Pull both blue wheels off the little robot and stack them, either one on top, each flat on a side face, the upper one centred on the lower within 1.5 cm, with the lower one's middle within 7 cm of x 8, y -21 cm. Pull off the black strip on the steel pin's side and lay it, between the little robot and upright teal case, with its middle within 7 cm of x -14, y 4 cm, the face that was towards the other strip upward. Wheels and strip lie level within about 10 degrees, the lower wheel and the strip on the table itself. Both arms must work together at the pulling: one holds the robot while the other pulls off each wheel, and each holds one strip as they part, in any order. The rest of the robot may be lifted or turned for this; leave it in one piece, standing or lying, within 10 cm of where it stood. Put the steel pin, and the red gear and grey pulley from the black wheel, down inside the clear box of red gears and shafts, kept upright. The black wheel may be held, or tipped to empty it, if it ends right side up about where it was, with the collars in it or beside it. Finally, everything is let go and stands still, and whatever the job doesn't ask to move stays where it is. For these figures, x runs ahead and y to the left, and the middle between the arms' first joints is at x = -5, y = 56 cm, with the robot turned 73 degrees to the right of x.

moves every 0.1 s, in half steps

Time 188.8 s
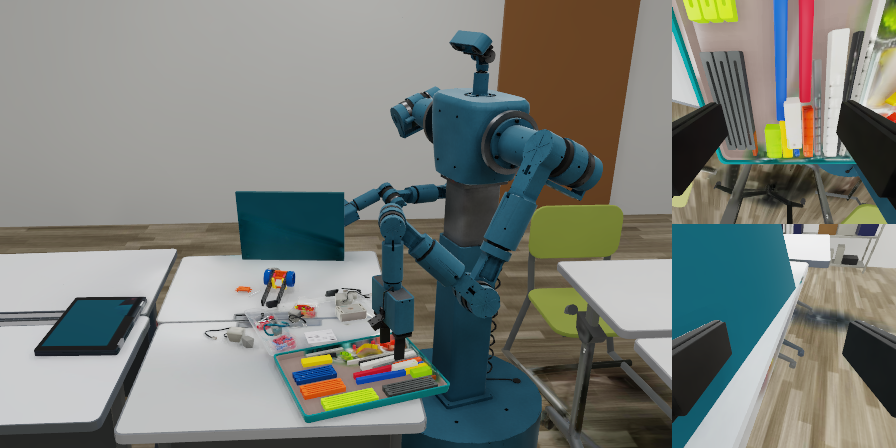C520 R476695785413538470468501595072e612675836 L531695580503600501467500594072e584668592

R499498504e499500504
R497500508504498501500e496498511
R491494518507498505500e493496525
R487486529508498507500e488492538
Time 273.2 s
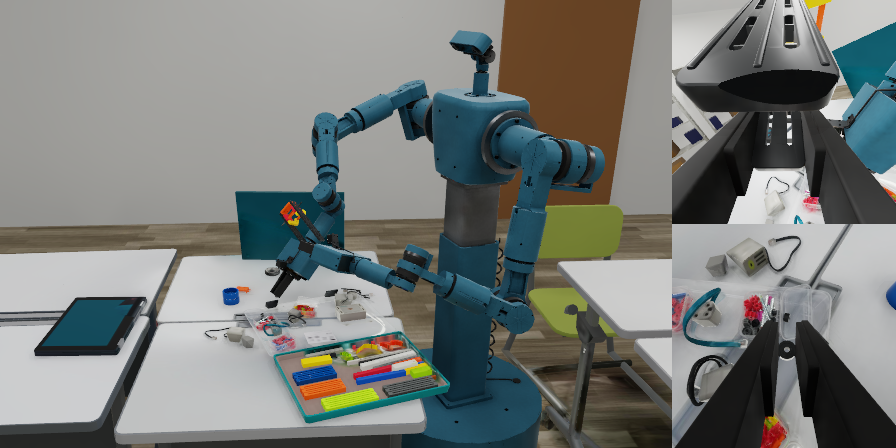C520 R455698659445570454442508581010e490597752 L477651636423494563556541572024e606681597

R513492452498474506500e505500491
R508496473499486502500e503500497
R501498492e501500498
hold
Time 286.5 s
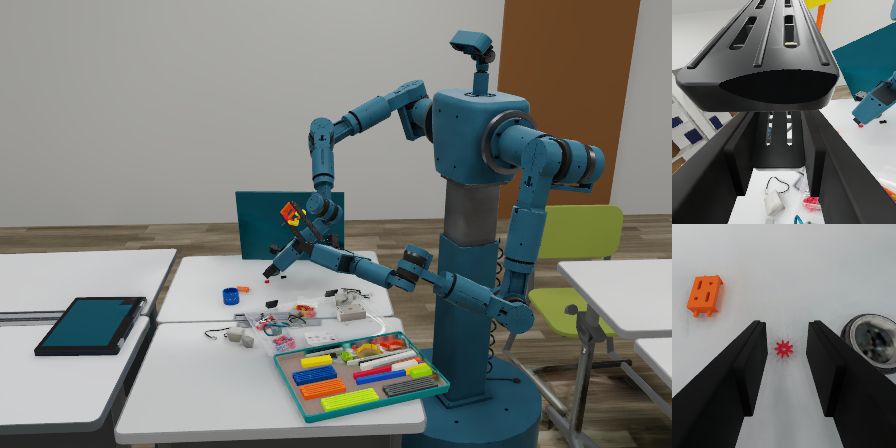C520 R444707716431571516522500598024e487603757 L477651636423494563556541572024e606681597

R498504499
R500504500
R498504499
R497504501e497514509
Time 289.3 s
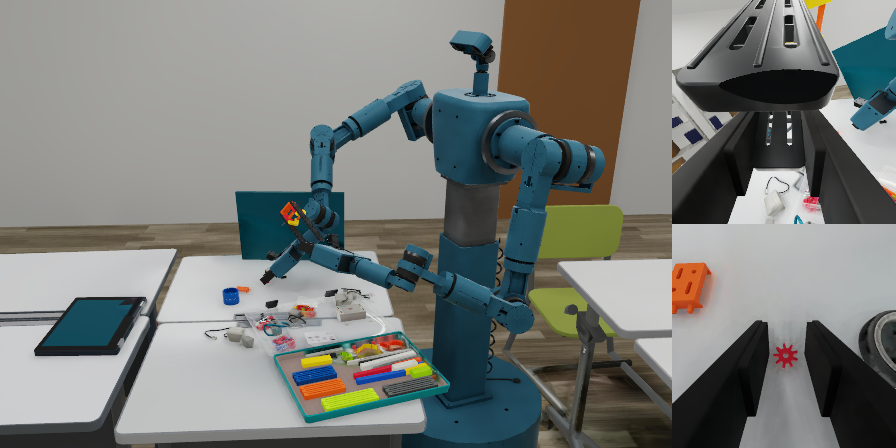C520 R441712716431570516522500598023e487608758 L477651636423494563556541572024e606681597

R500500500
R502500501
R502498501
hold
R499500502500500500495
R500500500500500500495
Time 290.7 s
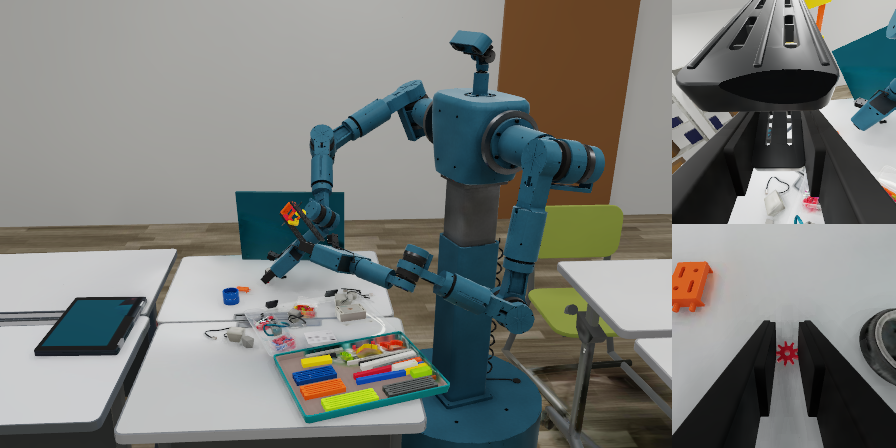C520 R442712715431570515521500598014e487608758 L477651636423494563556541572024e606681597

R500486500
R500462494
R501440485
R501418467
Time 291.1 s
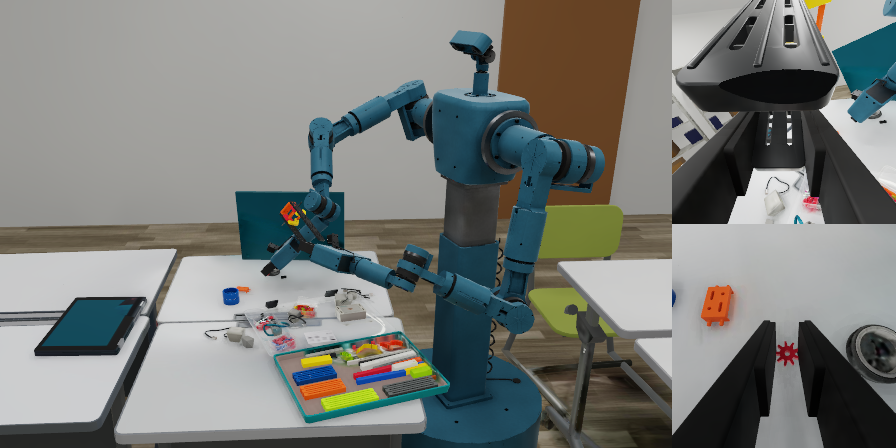C520 R442703713431570516522500598014e487602758 L477651636423494563556541572024e606681597

R502406452
R501442467
R499486491
hold
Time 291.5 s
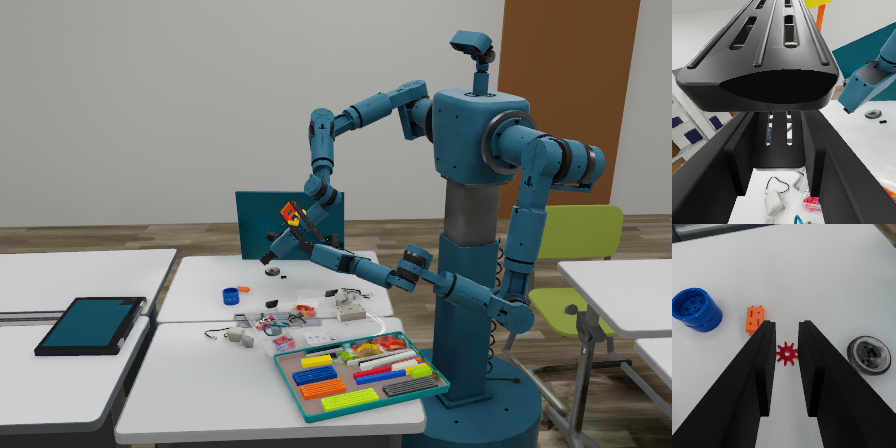C520 R443693707431570515521501598014e488595755 L477651636423494563556541572024e606681597

hold
R499504485500494500500e503502497
R500510441496476501500e508506490
R507516392492458499500e513508481
R519518358492442499500e518510475
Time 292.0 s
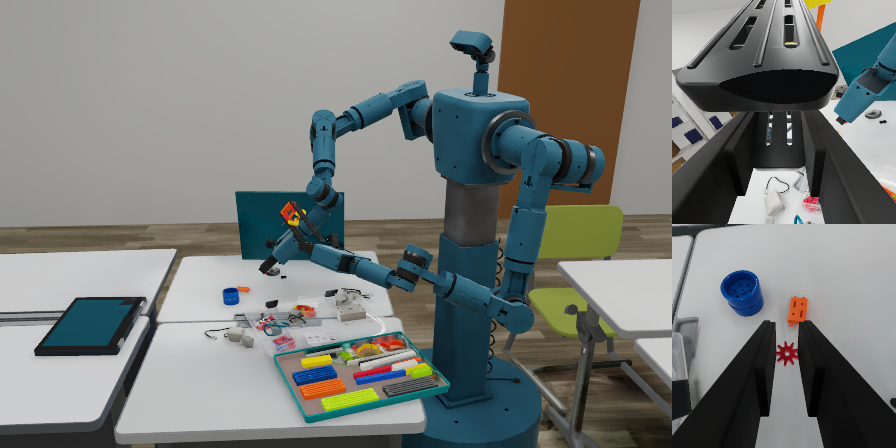C520 R443695691430571495498504600014e489596753 L477651636423494563556541572024e606681597

R538514337493432502500e521512471
R553508336494430504500e524514470
R564504359494438504500e522512474
R560502392496450505500e518510479
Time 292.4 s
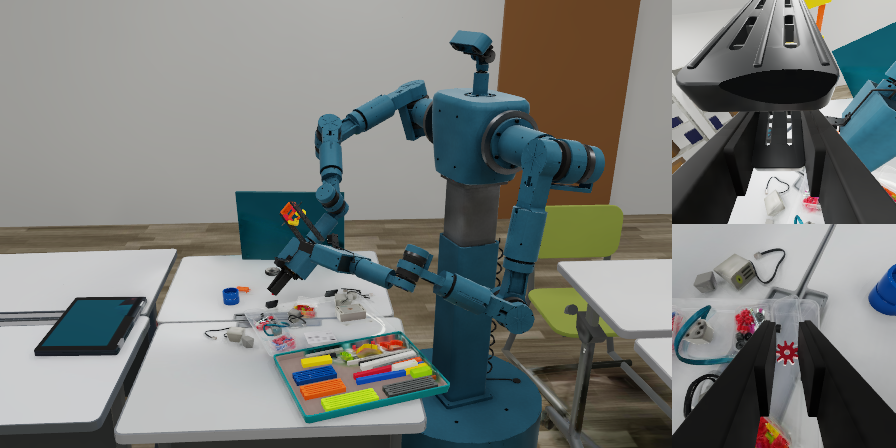C520 R454697659439568459451508587014e493598748 L477651636423494563556541572024e606681597

R540500436499468504500e511506487
R514500479499490502500e504502495
R501500496
hold
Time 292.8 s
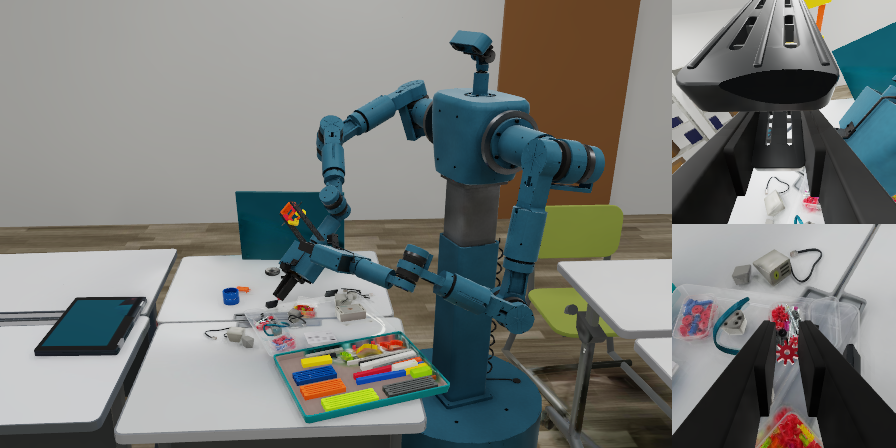C520 R458697653442567453442508581014e495599746 L477651636423494563556541572024e606681597

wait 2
R496506494e503506497
R483518481e510522489
R472530471e519538483
R468536469e524546481
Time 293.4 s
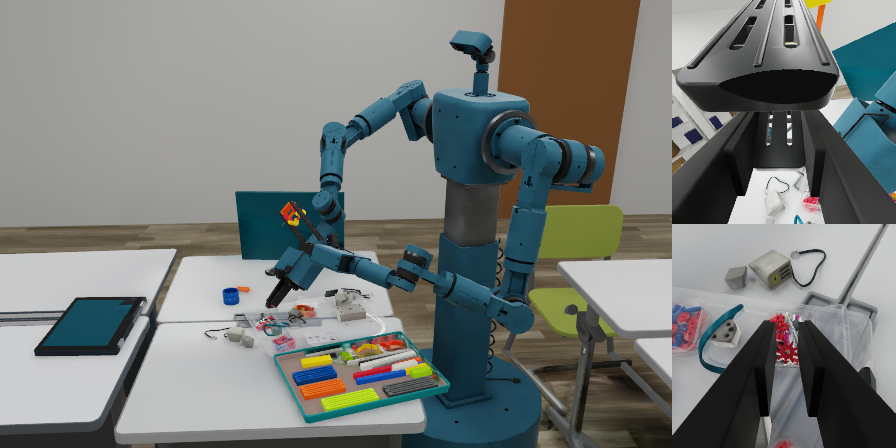C520 R453701649442566453442507581014e497604744 L477651636423494563556541572024e606681597

R472532477e523540483
R481522489e517526489
R493510495e506508496
R500502500
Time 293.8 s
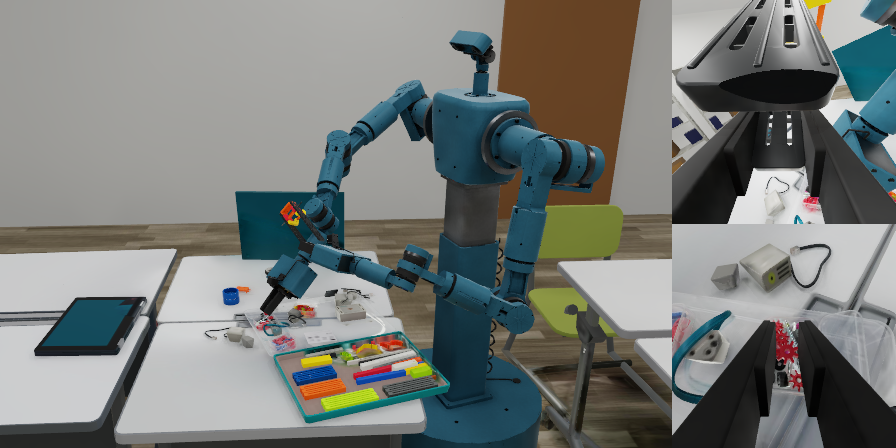C520 R449705646442567453442507581014e500609742 L477651636423494563556541572024e606681597

hold
hold
hold
R500506500
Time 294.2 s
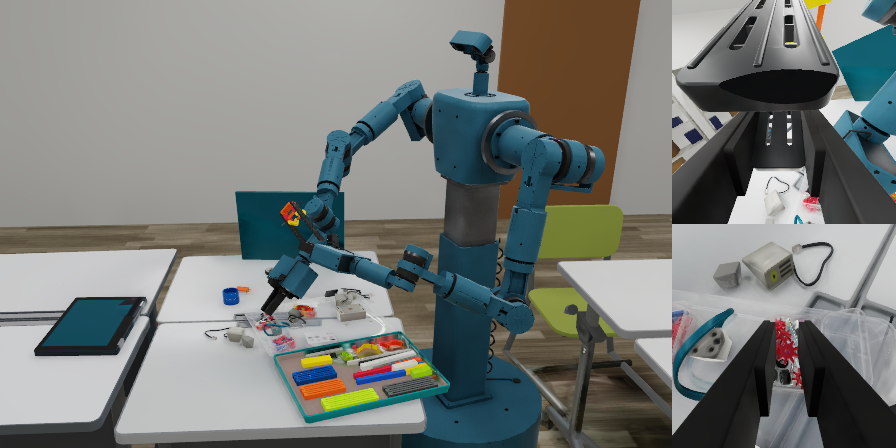C520 R450705646442567453442507581014e501610742 L477651636423494563556541572024e606681597

R500512500
R500510500500500500514
R501504498500500500508
hold
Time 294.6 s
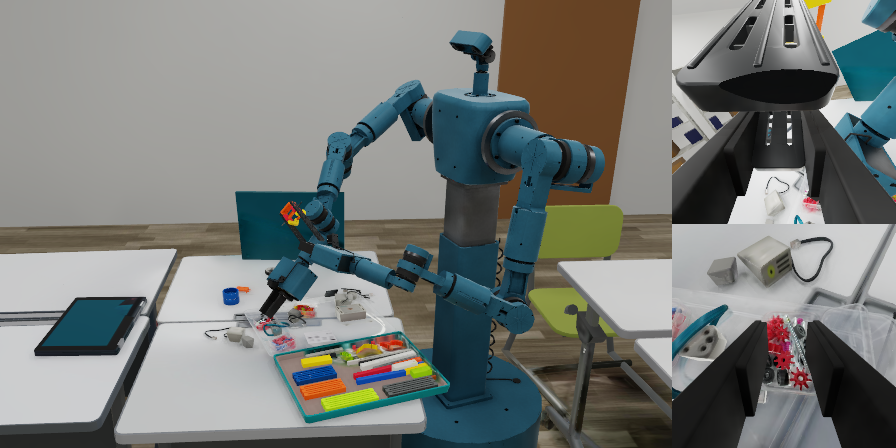C520 R450706646442567453443507582023e501611741 L477651636423494563556541572024e606681597

hold
hold
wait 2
R500488500
R500476500
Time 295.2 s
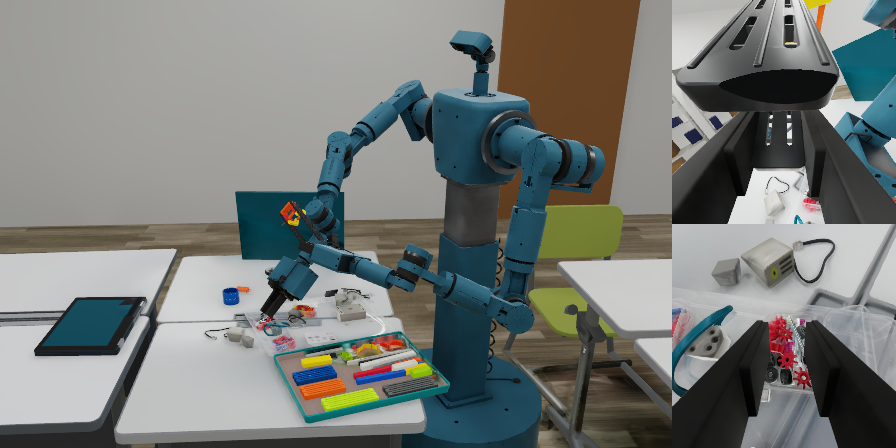C520 R450705646442567453442507581022e501610741 L477651636423494563556541572024e606681597

R499474502
R499480502
R508470507
R516458514
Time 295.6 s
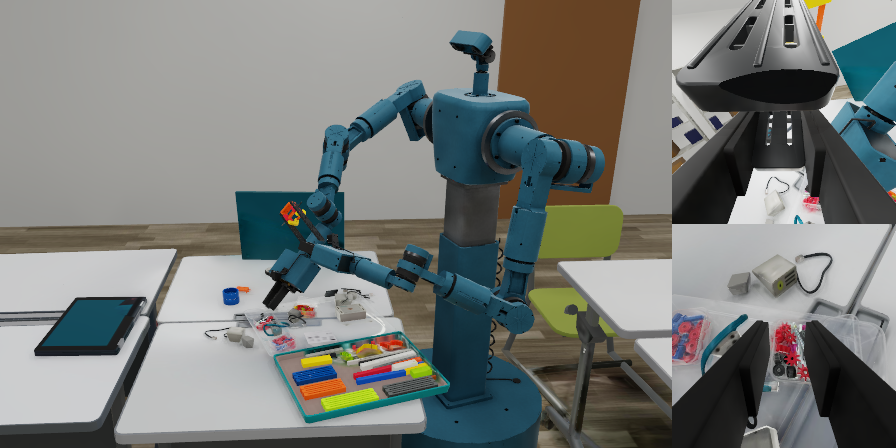C520 R452699647443567453442508581022e498604743 L477651636423494563556541572024e606681597

R526446522
R537438528
R545434533
R552434538
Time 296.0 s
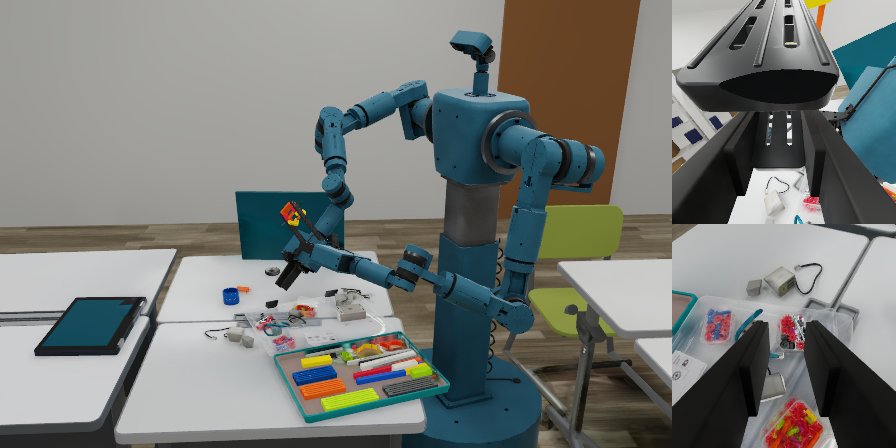C520 R462686653443567453442508581022e494590747 L477651636423494563556541572024e606681597

R553434541
R555432541
R556434539
R557436537
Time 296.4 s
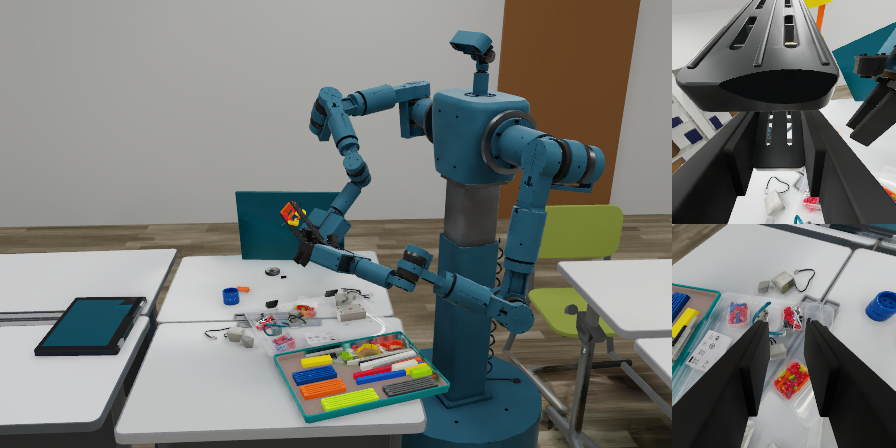C520 R474673662442567453442507581022e493575751 L477651636423494563556541572024e606681597

R554434539503498499505
R550434539504496495505
R541434538510492491508
R534438536514490486506
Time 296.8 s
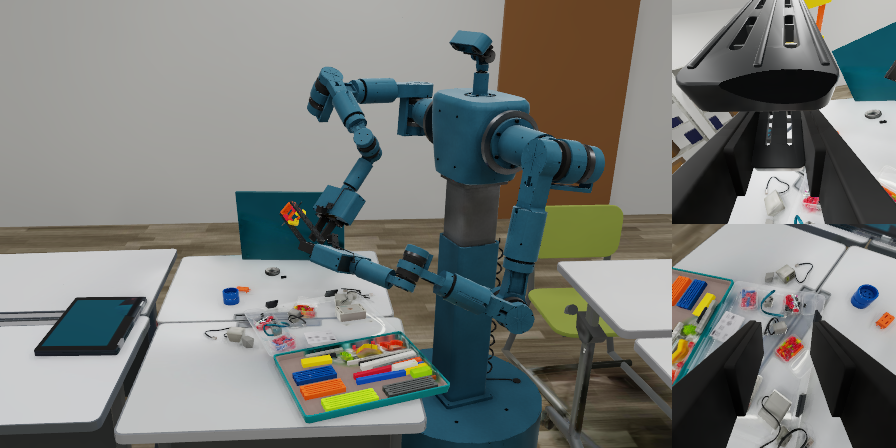C520 R485660671449573455439506579031e493561758 L477651636423494563556541572024e606681597

R528436535518488481508
R523438536520486480506
R516444531517488483500e506438549
R516452527515490482500e509444539
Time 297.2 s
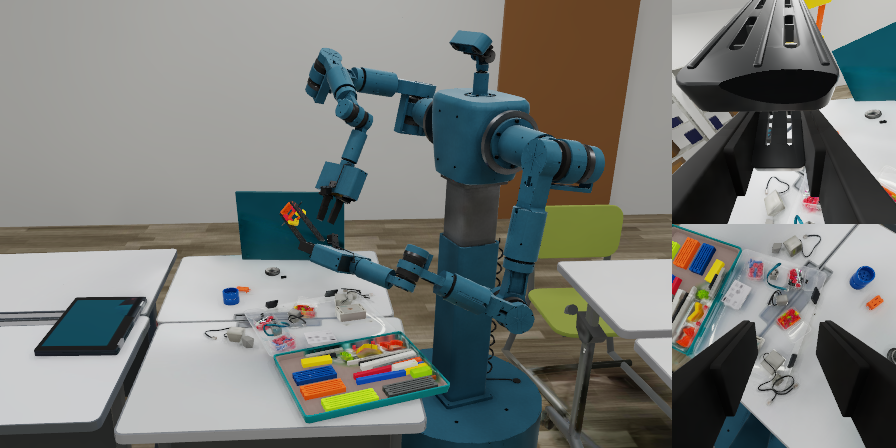C520 R491648679465586462431504572038e492549768 L477651636423494563556541572024e606681597

R506464519510494489500
R504480512505496493500
R502490505515462512500e511478504
R500496500526428528500e518476496
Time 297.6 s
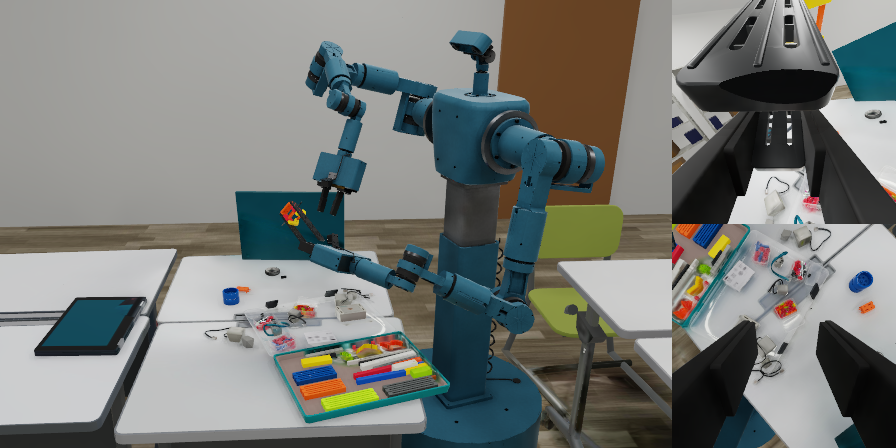C520 R491644681470589465417494555038e493544772 L477651636423494563556541572024e606681597

R498498499526420533500
R500500500527420531500
R500500500527420531500e507490498
R500500500527420531500e511484498
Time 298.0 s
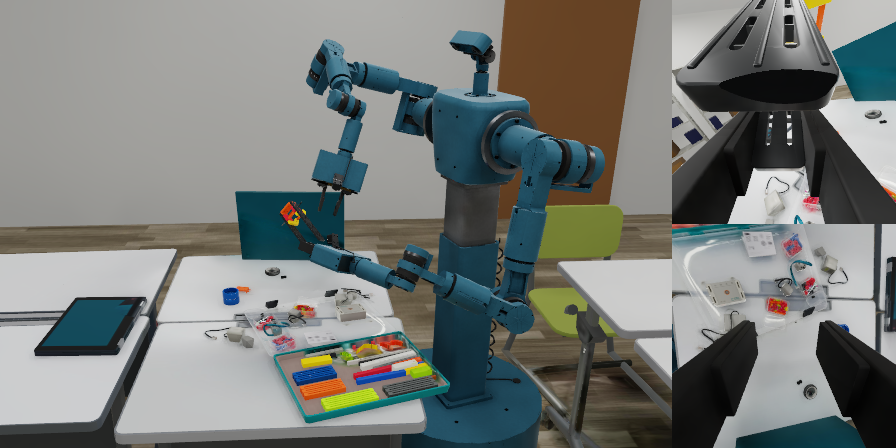C520 R492644681471589464407465491038e493543772 L477651636423494563556541572024e606681597

R497498501526422533500
R500500500527422531500
R502500501514458516500
R502500501501492503500e507490498
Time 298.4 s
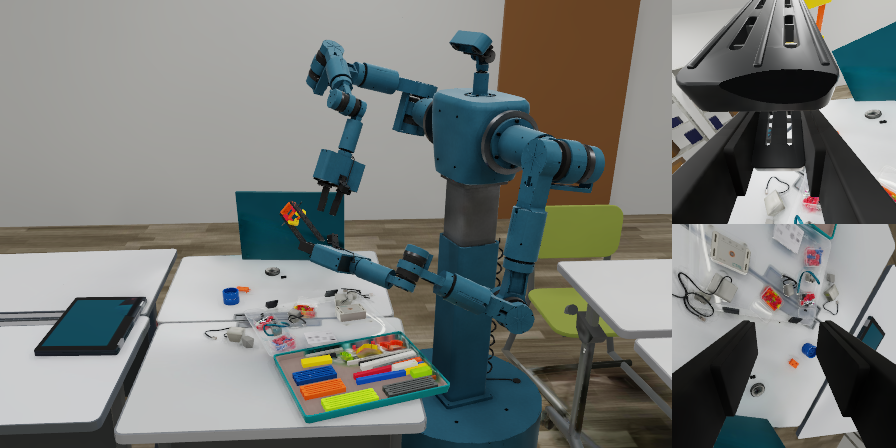C520 R492644681470589464426455449038e493543772 L477651636423494563556541572024e606681597

Re510488497
hold
hold
hold
L500508511497502497490e497500501
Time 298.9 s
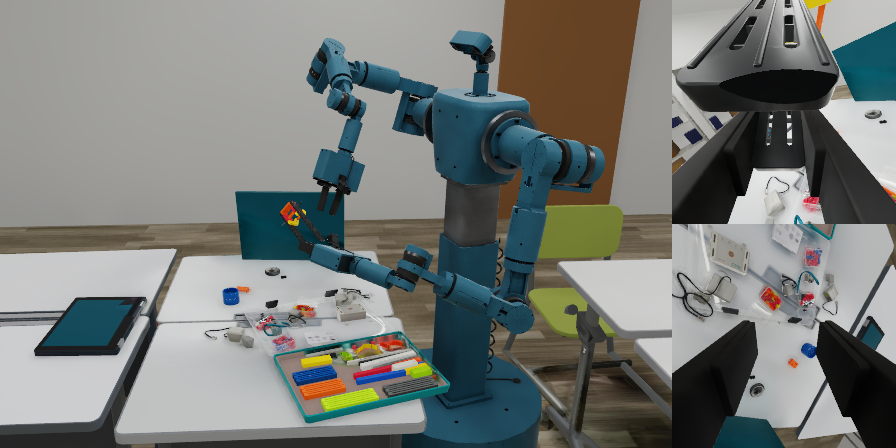C520 R491644681470588464426455450038e494542772 L477652636423495563556541572024e606681597

L506528536490506492490e494502511
L513550564483512488490e493506525
L519566581480514484490e491508537
L523572585477512481490e491510542
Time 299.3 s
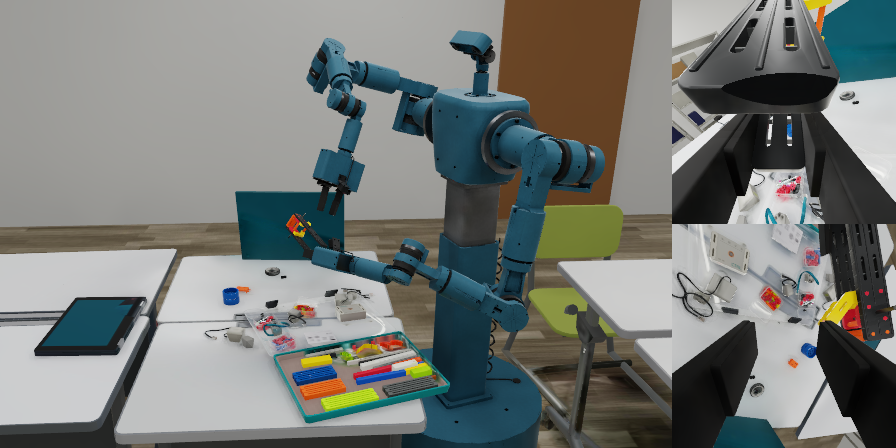C520 R491644681470588464426455450038e494542772 L480664650429512569566544561024e605682602

L523572577475512480490e489508541
L520560562478510486490e491506537
L515542546483504488490e494504530
L510524525490502492490e497504520
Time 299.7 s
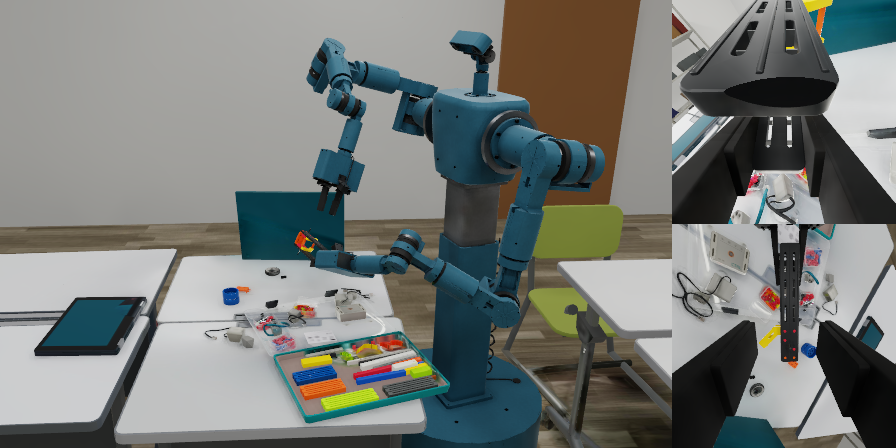C520 R491644681470588464426455450038e494543772 L484675662435530570574544550024e603683609

L503508510e499502508
hold
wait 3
R480548480e490536475
R451638446500502500500e477604434
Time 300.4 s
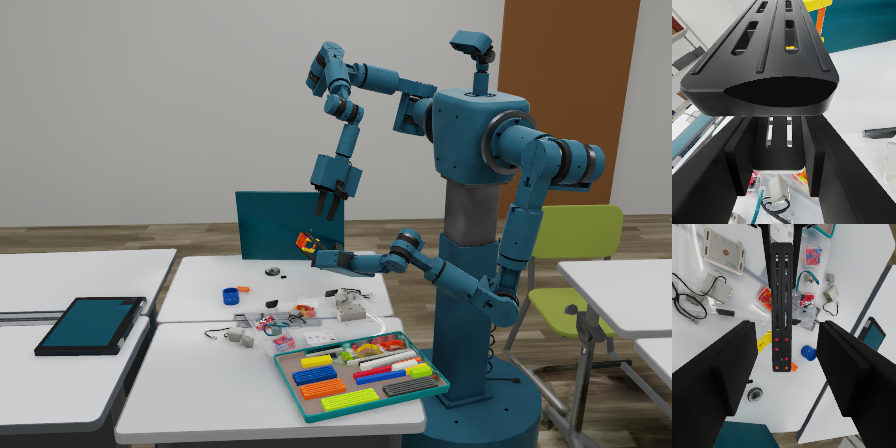C520 R488652677470588464426454450038e493547769 L485676662435531570575544550024e603683610

R455656448e479618429
R487586476e491562465
R500520494
hold
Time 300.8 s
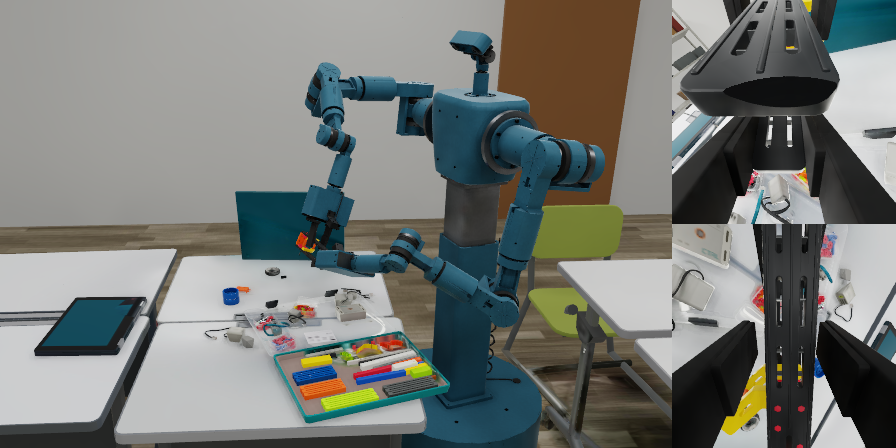C520 R484667673470589465426455450038e491560761 L485676662435531570575544550024e603683610

hold
hold
R500500500500500500462
R502500501500500500462
R500500500500500500475
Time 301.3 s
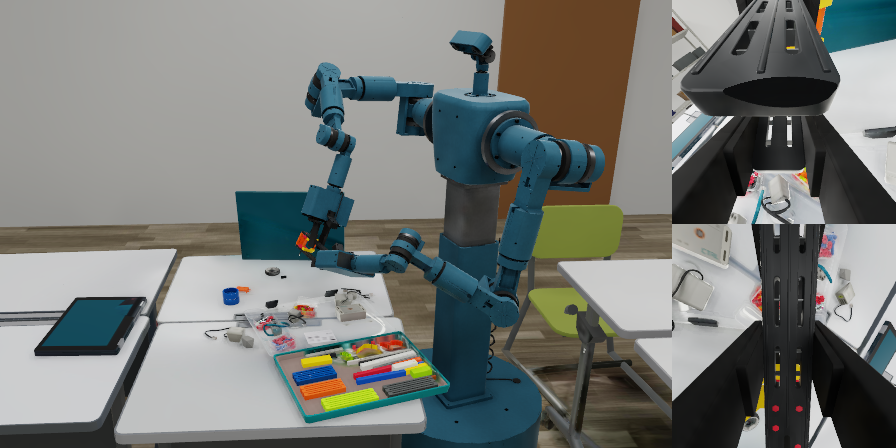C520 R484667673470589465426455450024e491560761 L485676662435531570575544549024e603683610

R500500500498500499476
R500500500500500500477
R500500500500500500477
R502494501
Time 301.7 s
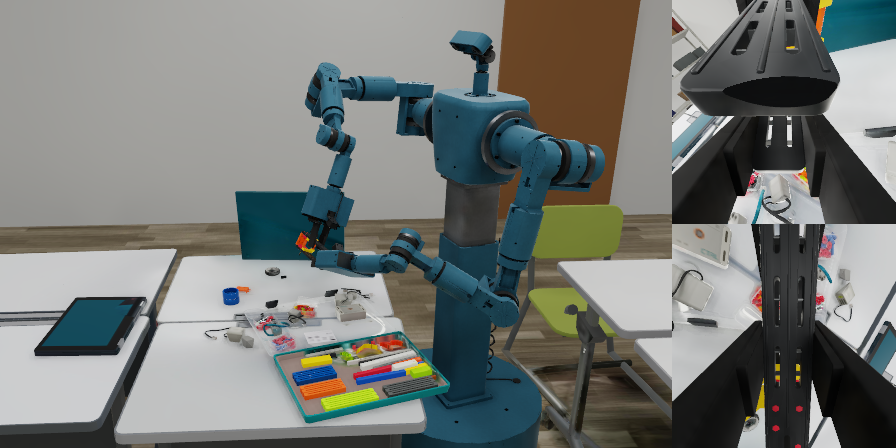C520 R484667673470588465426455450024e491560761 L485676662435531570575545549024e603683610

R503490503
R508488503
R508484501
R512476502
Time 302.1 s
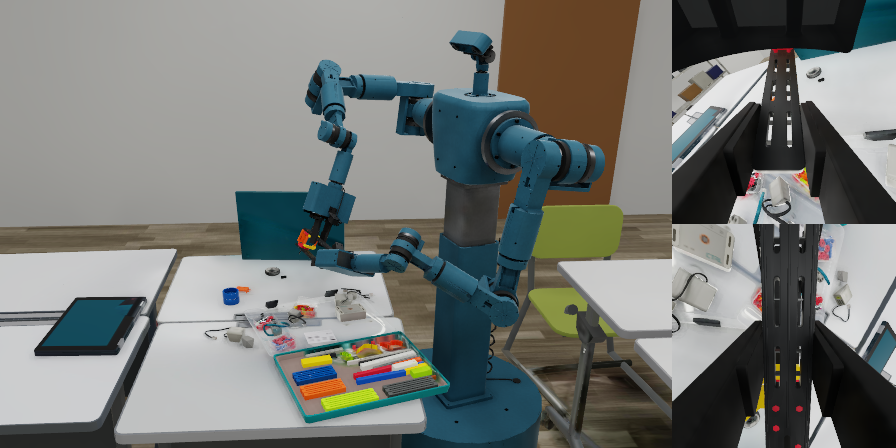C520 R485664673470588464426455450024e491557762 L484675663435531570575545549024e602683610

R516470504
R516464504
R516462504
R519462505e519458505
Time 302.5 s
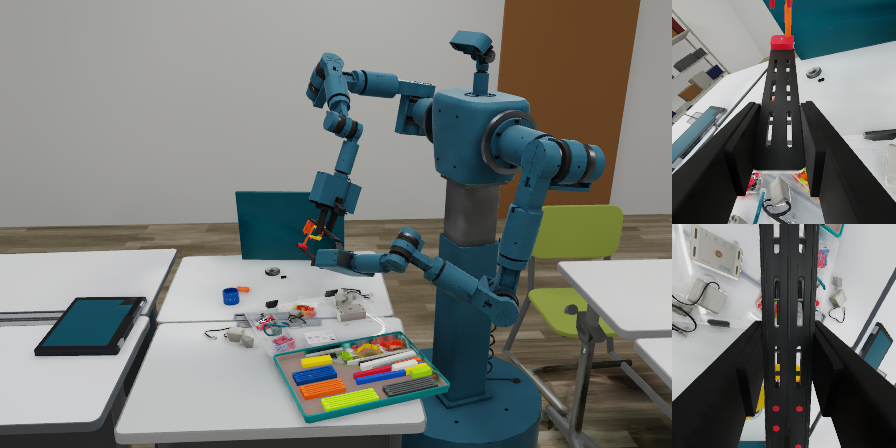C520 R489657674470588464426455450024e493552763 L484675663435531570575545549024e602683610

R519460507e524456504
R507476505
R502494501
hold
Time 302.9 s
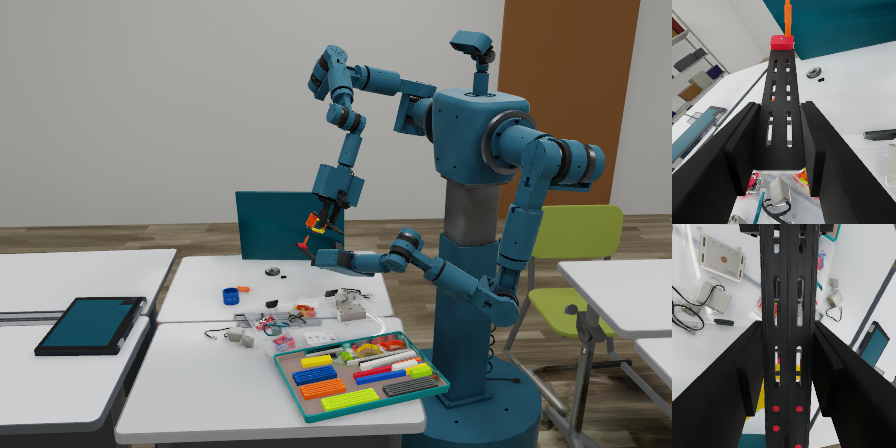C520 R491653674470588464426455450024e496547763 L484675663435531570575545549024e602683611

hold
L497504509501500498490e497500503
L488518538506502489490e483496511
L477538577509504480490e465490519
L471550609511504474490e452486527
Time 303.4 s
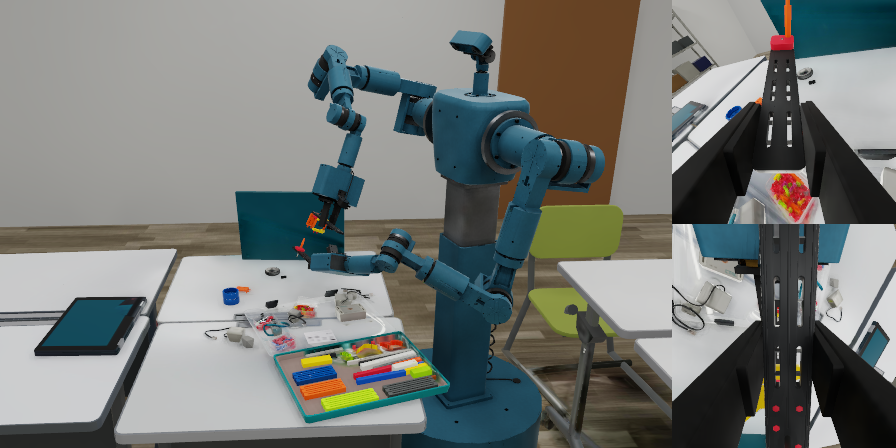C520 R491653674470588464426455450024e496547764 L481682674440534572580533551024e597682613

L473560633511504470490e444480533
L480570644508506467490e438474537
L491570643503506467490e434470540
L497568633498504471490e438468541
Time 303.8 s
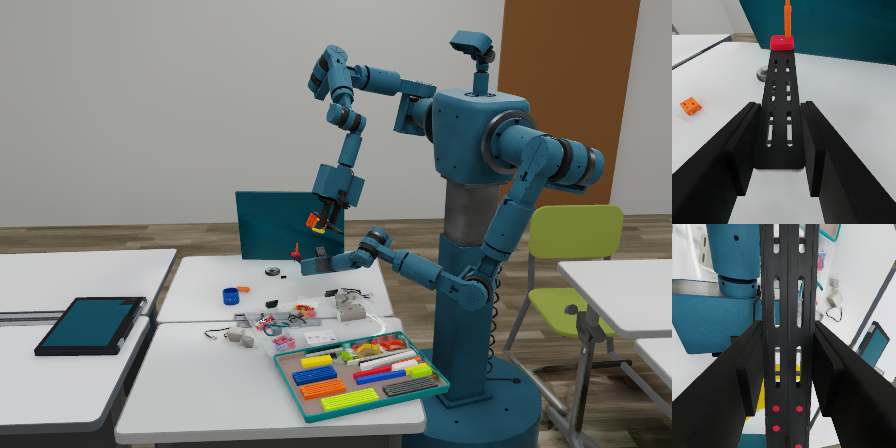C520 R491653674470588464426455450024e496547764 L478698704452544575586509550024e585677621

L503564616494504475490e443466539
L504554589494502481490e454470534
L503540563494502487490e467476526
L504524536496502492490e480486514
